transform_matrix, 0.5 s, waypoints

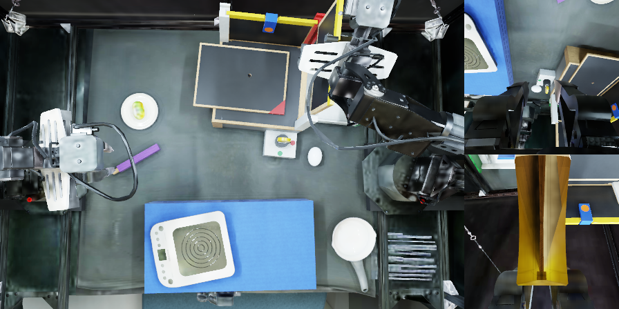R 257 -198 298, 75 -7 -66, 10 100 1, 8. L 28 215 295, 6 -49 -87, 99 12 0, 28. Camera -4 5 848, 8 -2 -100, 0 -100 2
right matrix: -0.652 0.096 0.752 0.257 0.071 0.995 -0.066 -0.198 -0.755 0.010 -0.656 0.298; gripper: 0.008
left matrix: -0.103 0.993 0.057 0.028 0.861 0.118 -0.494 0.215 -0.497 -0.002 -0.868 0.295; gripper: 0.028

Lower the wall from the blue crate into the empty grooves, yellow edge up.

right matrix: -0.691 0.093 0.717 0.262 0.066 0.996 -0.065 -0.196 -0.720 0.002 -0.694 0.288; gripper: 0.000
left gripper: 0.029
